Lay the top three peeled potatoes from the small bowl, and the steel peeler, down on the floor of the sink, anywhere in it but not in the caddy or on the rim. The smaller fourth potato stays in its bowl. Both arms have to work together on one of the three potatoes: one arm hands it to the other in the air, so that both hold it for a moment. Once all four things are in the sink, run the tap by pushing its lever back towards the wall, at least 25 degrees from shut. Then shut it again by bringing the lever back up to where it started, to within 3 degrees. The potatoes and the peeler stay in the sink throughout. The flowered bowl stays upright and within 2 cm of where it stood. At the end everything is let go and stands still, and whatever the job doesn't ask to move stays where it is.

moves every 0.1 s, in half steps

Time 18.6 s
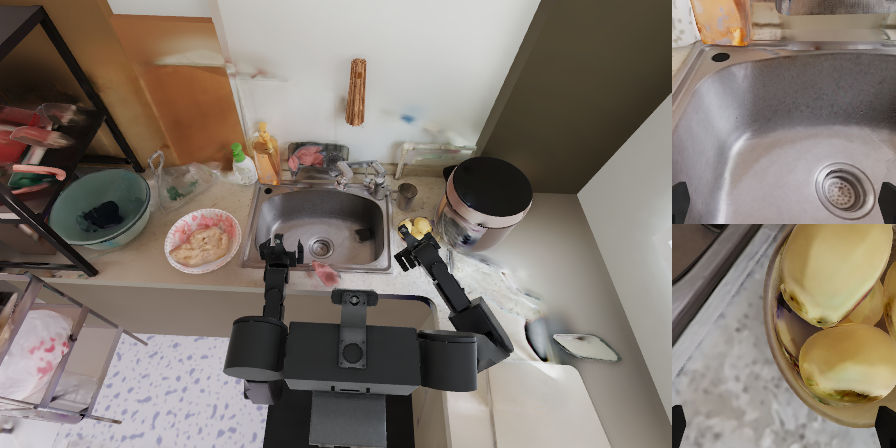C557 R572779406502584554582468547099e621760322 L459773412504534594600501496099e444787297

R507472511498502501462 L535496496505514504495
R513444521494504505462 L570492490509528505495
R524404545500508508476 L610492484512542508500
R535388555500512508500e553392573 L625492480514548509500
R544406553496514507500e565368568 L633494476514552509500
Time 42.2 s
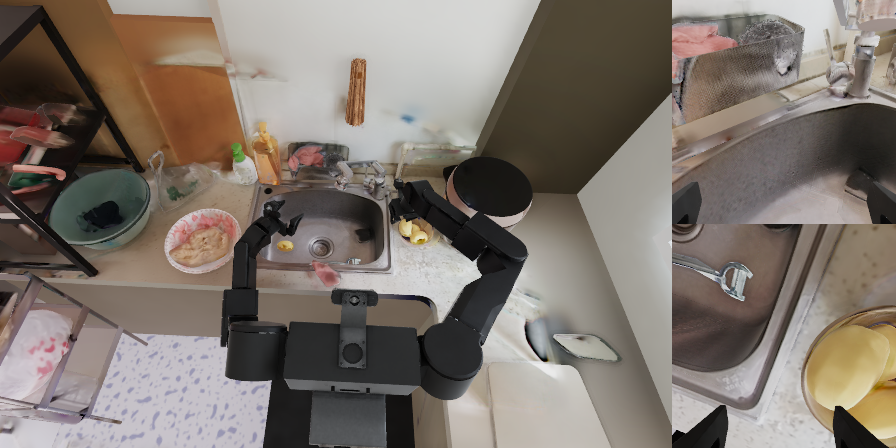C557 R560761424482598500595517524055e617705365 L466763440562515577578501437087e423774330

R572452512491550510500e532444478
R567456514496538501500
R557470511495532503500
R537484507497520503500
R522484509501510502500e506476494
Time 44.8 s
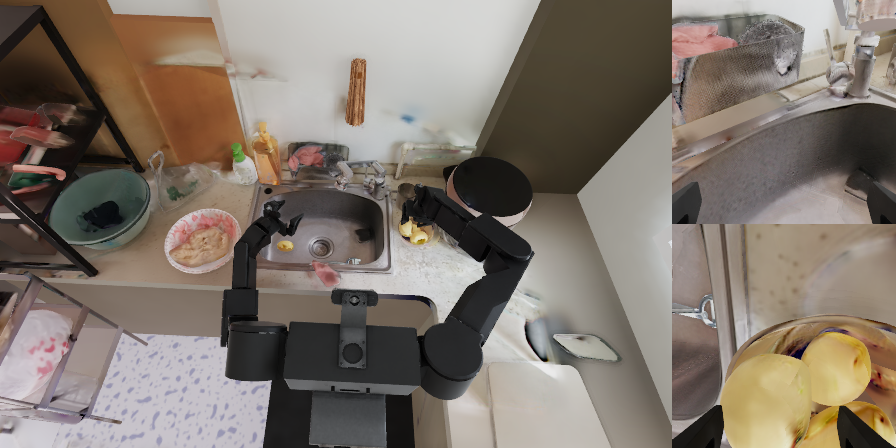C557 R571773429479598503598521497059e618704364 L466763440562515577578501437087e423774330

R478524489
R480524490
R484518491
R492508498
R498498501
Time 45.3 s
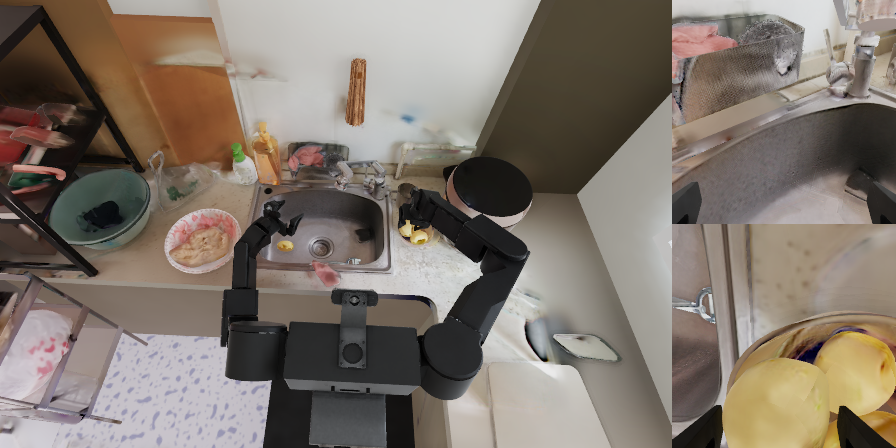C557 R568776428480598500598520498059e617706365 L466763440562515577578501437087e423774330

R498498501
R498498501
R498496501
R498496501
R498498501
R498498501
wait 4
R500498500502500501460
R500498500502500501460
R500498500499500502460
R501498498499500502460
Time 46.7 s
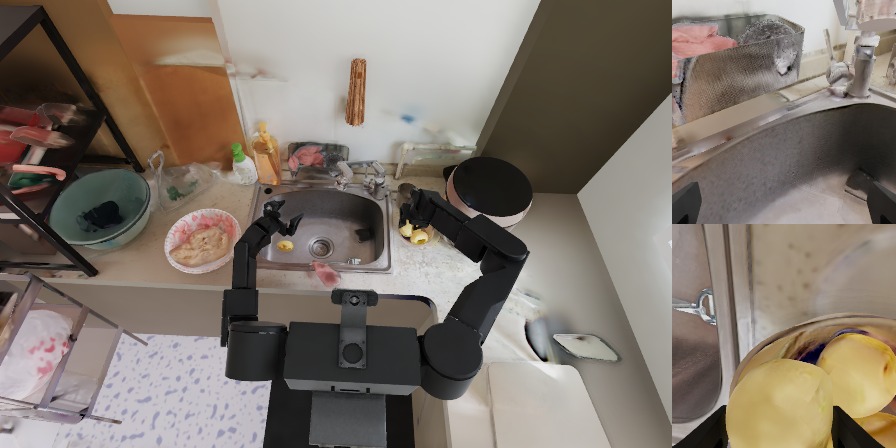C557 R568776428480598500598520498052e617706365 L466763440562515577578501437087e423774330

R500498500500500500460
R500494500
R500490500
R500480500
R500470500
R499438502
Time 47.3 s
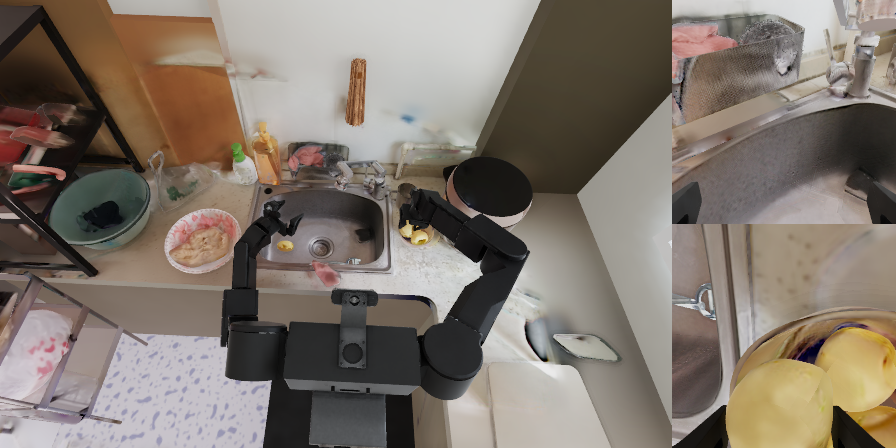C557 R568775427480598498598520497052e617704365 L466763440562515577578501437087e423774330

R500406506
R483394509511484499490
R470404503515470498490
R449456497518452495490e486454510
R431500493519438491490e471472520
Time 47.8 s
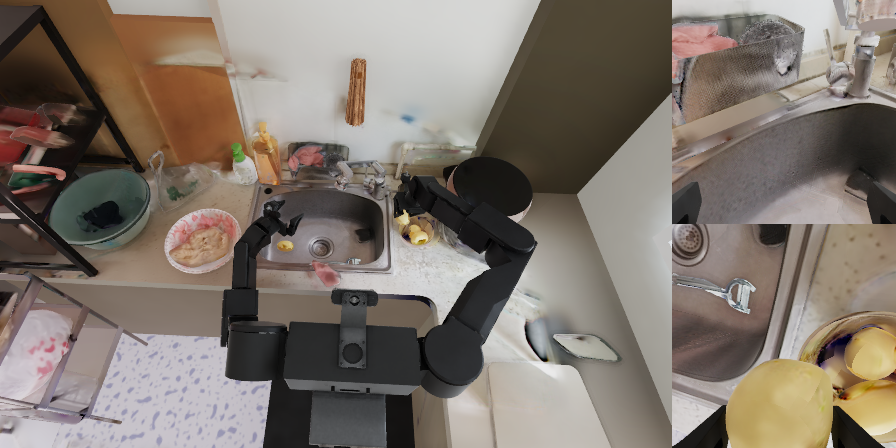C557 R561758428480598504596519519052e617695366 L466763440562515577578501437087e423774330

R423528487515434486490
R404530485516430488490
R404526487517432491490
R414530486516434488490
R416532487516434488490
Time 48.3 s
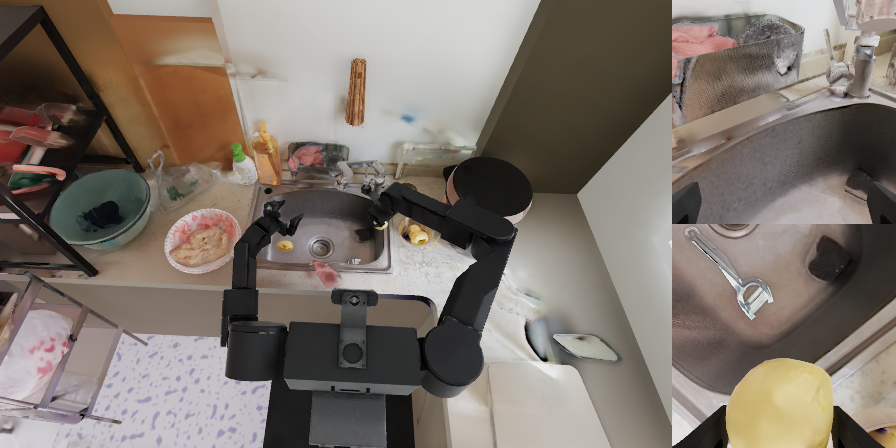C557 R539765426486598511565501576052e604695374 L466763440562515577578501437087e423774330

R415532491516434488490
R425564506519446491490
R435598520521456494490
R456636522514474496490
R470656522509486497490
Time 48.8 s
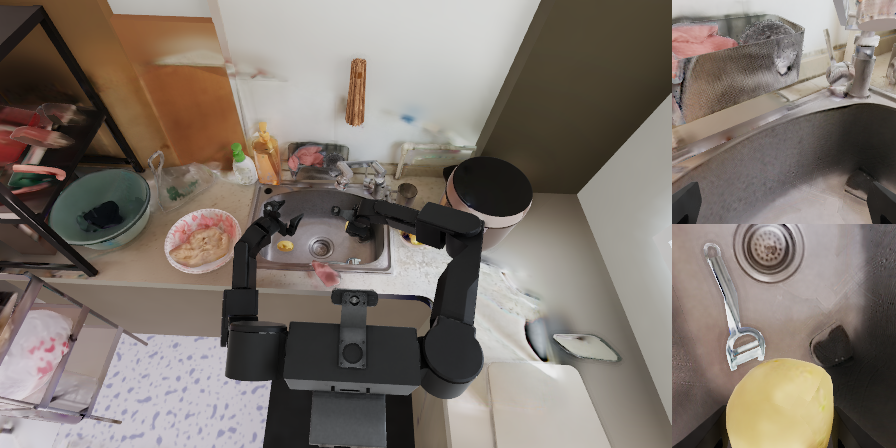C557 R520780428482596523528483594052e590701380 L466763440562515577578501437087e423774330

R481654528509492499490e436602505
R483648535513494500490e431602500
R479642533511496504490
R479634533511496499490
R494618525507498496490
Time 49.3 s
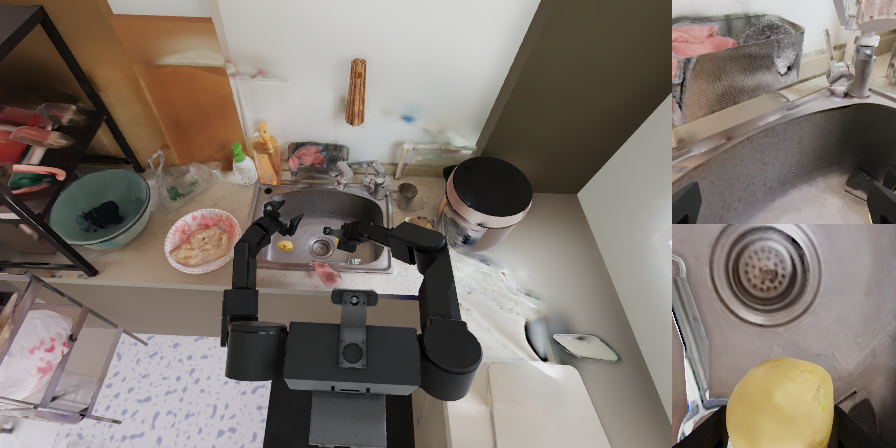C557 R510817435474591532518472594052e570725380 L466763440562515577578501437087e423774330

R512608516502502494490
R526582512500504492490
R527560515502508492490
R517530512502504494490
R511514505
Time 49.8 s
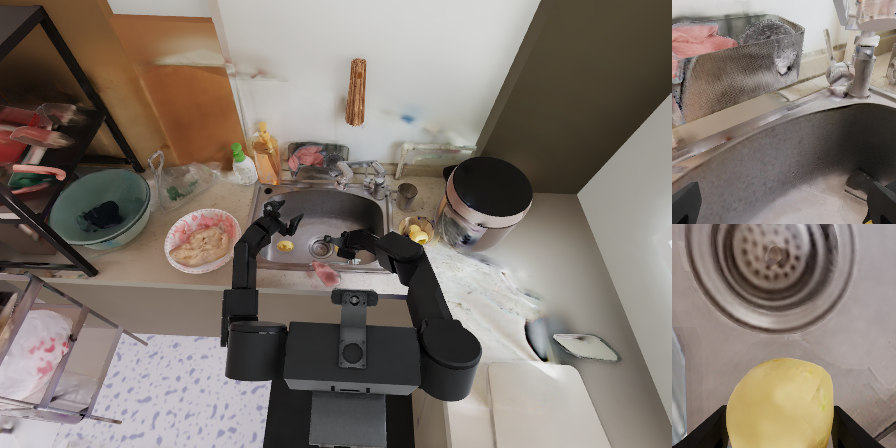C557 R512831436476592532519472594052e558734377 L466763440562515577578501437087e423774330

R507504504
R506502502
R504502501
R504504501
R504502501
Re505506497
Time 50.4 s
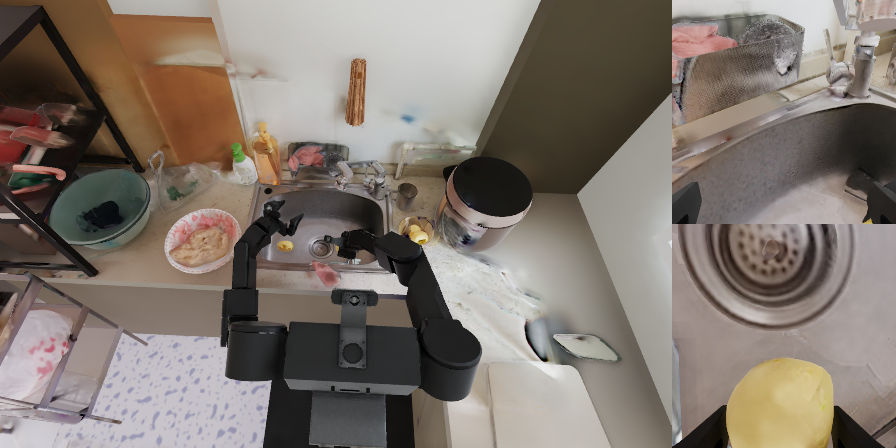C557 R512832437477592532519472594052e557734377 L466763440562515577578501437087e423774330

hold
R494500498498504506490
hold
hold
R504500501
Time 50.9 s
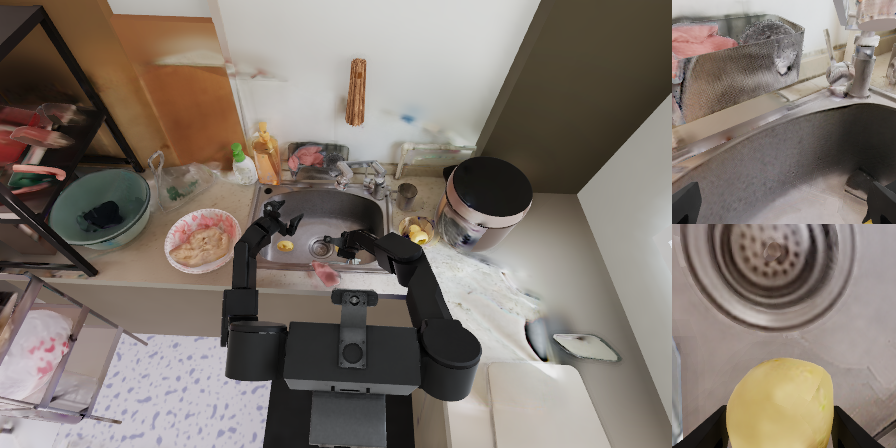C557 R512832437477592532519471594052e557734377 L466763440562515577578501437087e423774330

R504500501
R504500501
R504502501
hold
hold
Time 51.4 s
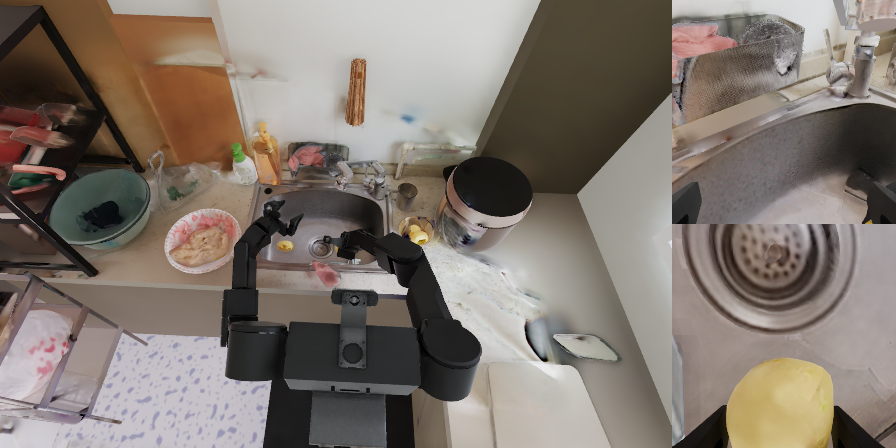C557 R512832436477592532519471594052e557735377 L466763440562515577578501437087e423774330

R504500501
hold
hold
R502498501500500500524
R502498501500500500524
R502498501500500500522
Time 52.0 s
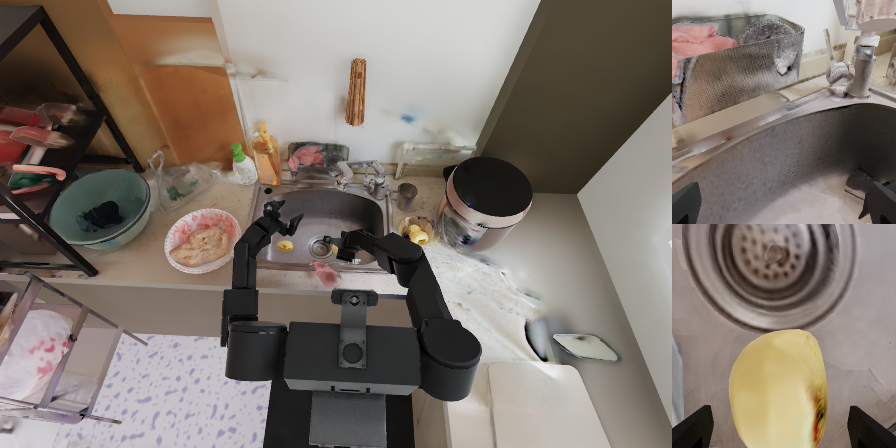C557 R512832436477592533519471594072e557735377 L466763440562515577578501437087e423774330

R502500501500500500505
hold
hold
hold
R502460501
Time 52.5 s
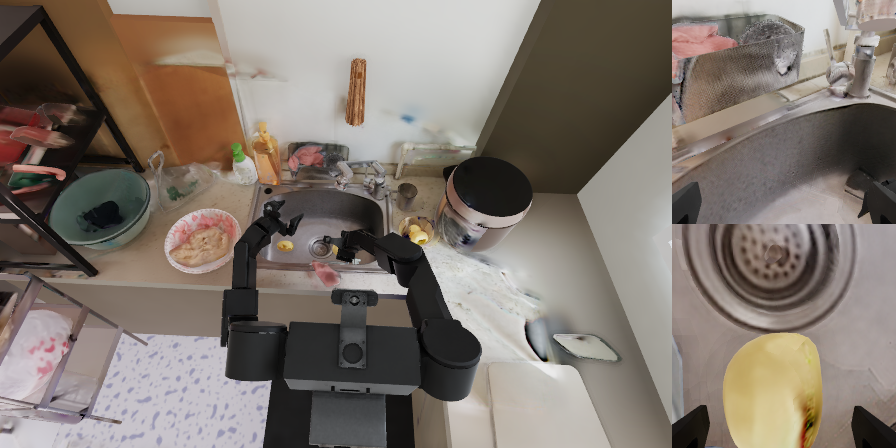C557 R512832436479592532519471594075e560733377 L466763440562515577578501437087e423774330

R502420501
R507370492494500505500
R511336493493504502500
R511330478491504503500
R511338466489504503500e598434495
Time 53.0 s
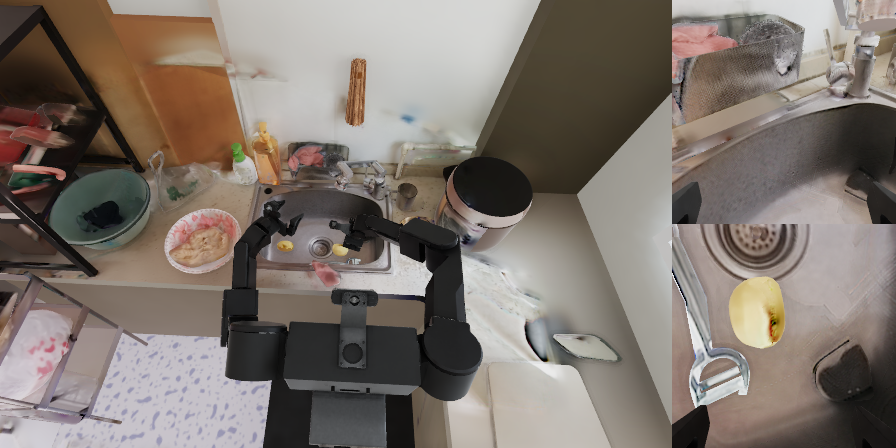C557 R521803433486596526526479594075e582719380 L466763440562515577578501437087e423774330

R514344460487506502500e588442487
R516342463486508504500
R546350472489518501500
R570360477489530501500
R611404480488548498500
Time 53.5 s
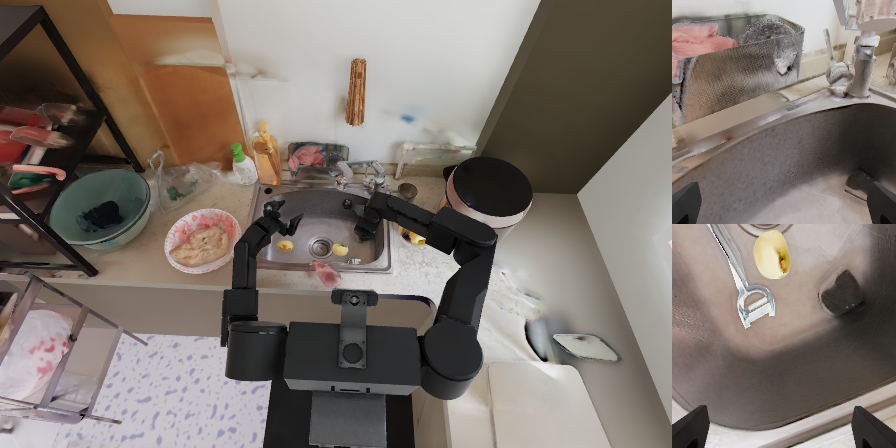C557 R534771425491599514547492588075e602706375 L466763440562515577578501437087e423774330

R630438486488560498500
R637456483486562498500
R638456486488564498500
R622454490490558499500e562446454
R611456492492552500500e548440460
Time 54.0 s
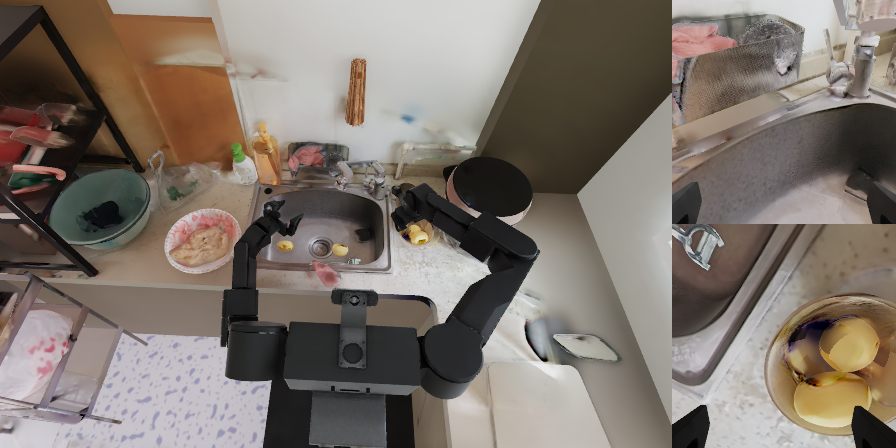C557 R568761422497600503588501548075e620699363 L466763440562515577578501437087e423774330

R589464496494538494500
R567480491492530498500
R535494494494516498500
R516494501e501478498
R506494502e498480501
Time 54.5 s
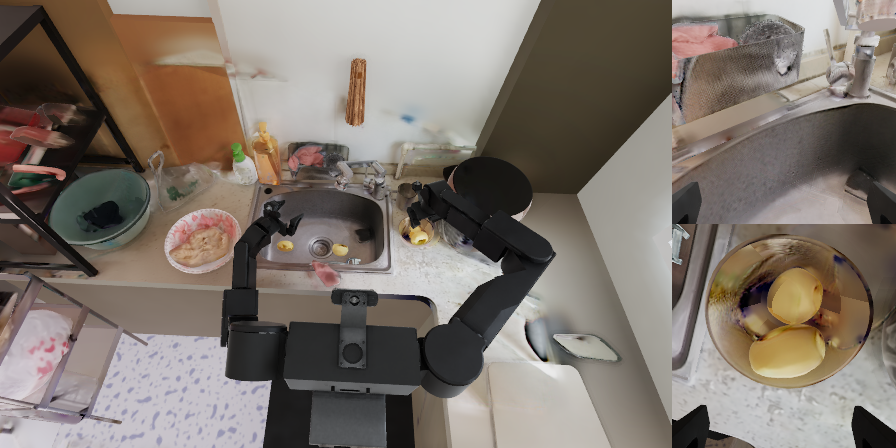C557 R578758420499600499594501533075e625694359 L466763440562515577578501437087e423774330

R509494505
R505496504
R505496504
R505498504
R503498503
hold
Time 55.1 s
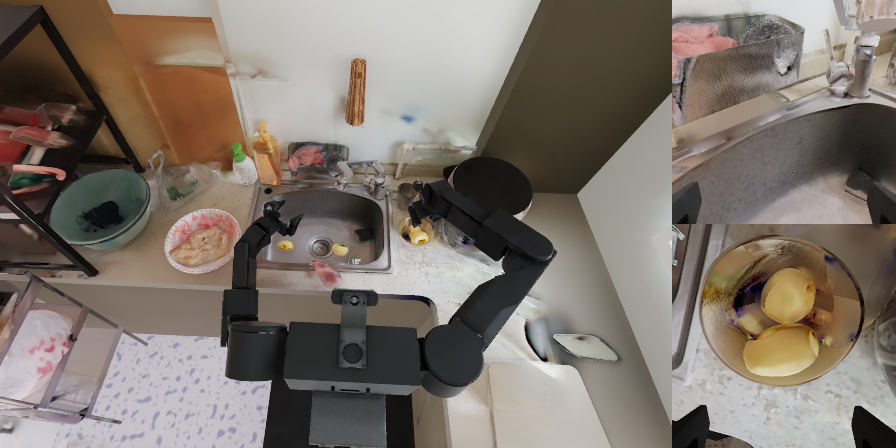C557 R579758421500600500595500532075e625693359 L466763440562515577578501437087e423774330

hold
hold
R501532498
R503566497
R503588490
R503604484493500496500e485532514
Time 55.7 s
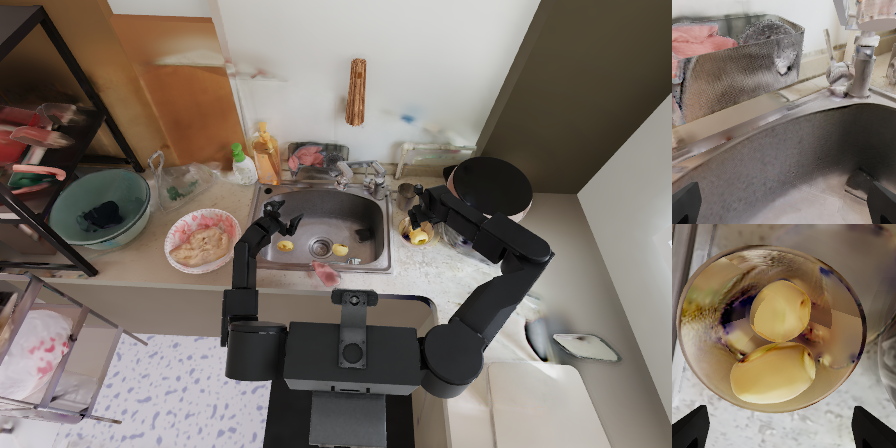C557 R581767422500600503595499531075e624695359 L466763440562515577578501437087e423774330

R498588487e483524516
R490570491496496499500
R481554494498496501500
R483552488494496500500
R487542488494496500500
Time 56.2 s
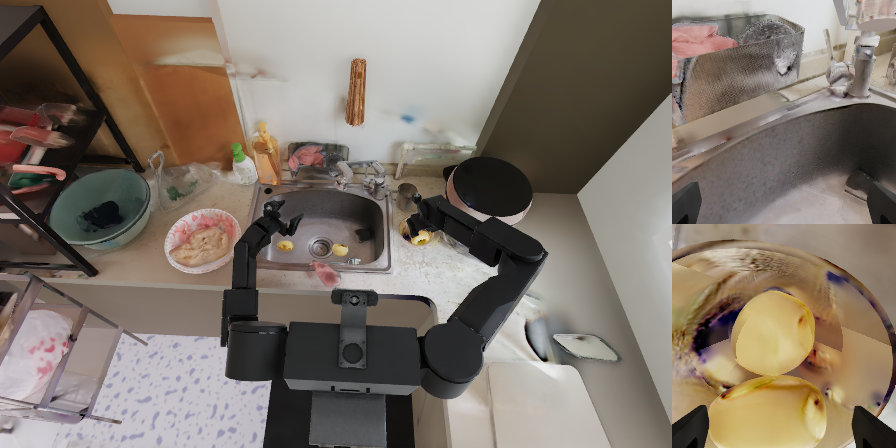C557 R582777422500600502595499531075e623699361 L466763440562515577578501437087e423774330

R489530488
R488520492
R488520492
R488520492
R488520492
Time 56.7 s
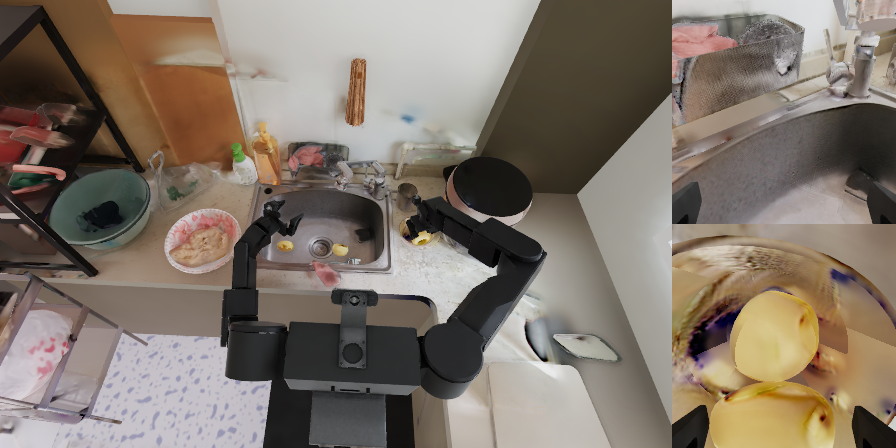C557 R582779421500600502595499531075e622700361 L466763440562515577578501437087e423774330

R488516492
R491508495
R496500499
hold
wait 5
R498500501500500500460
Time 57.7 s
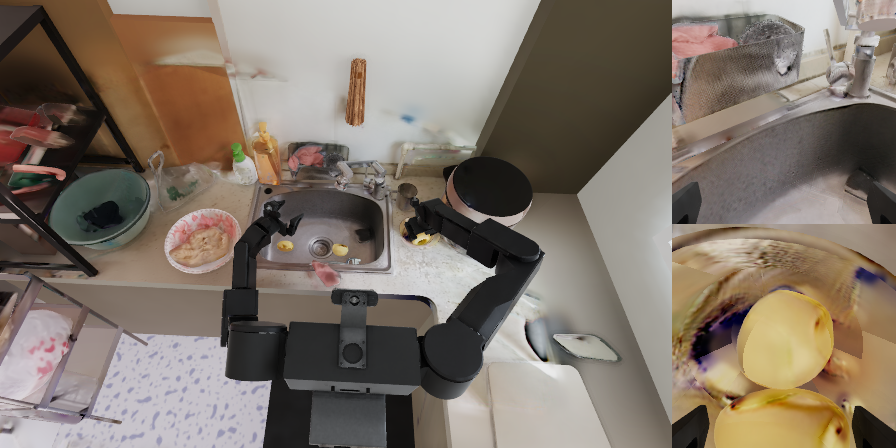C557 R581781420500600500595499532071e622701361 L466763440562515577578501437087e423774330

R498500501500500500460
R498500499500500500460
R498500499500500500460
R498500499500500500460
R498496499
R498492499
R500480500
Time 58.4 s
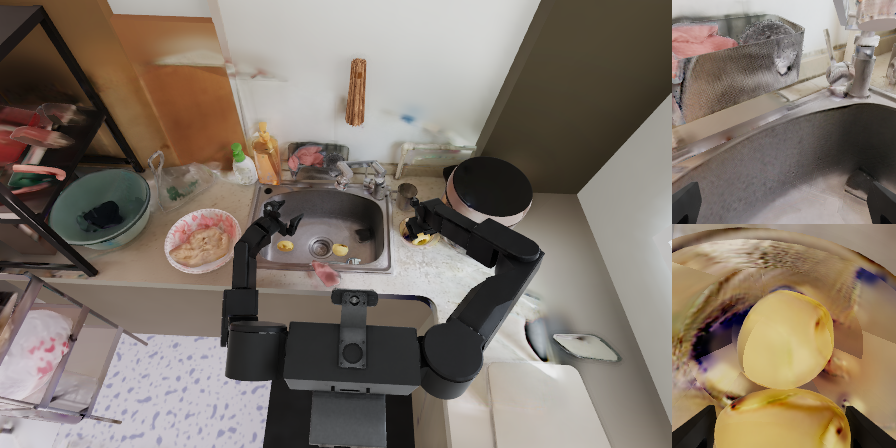C557 R581781420501600500595499532066e622700362 L466763440562515577578501437087e423774330

R498468501
R498434501
R500400506
R468390515511482505490e501428496
R445402516515468507490e491432503
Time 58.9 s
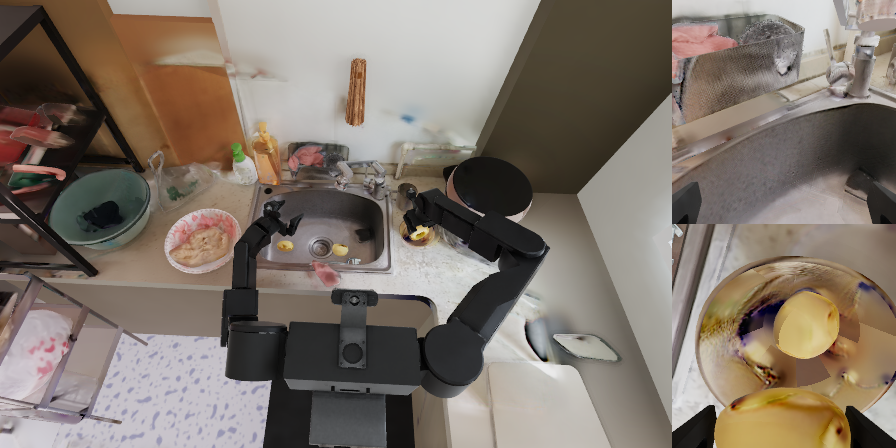C557 R576766421499600501592500540066e620694363 L466763440562515577578501437087e423774330

R411454510516446503490
R373502511518432503490
R351526507514426502490
R355532502511426504490
R381556514514438502490
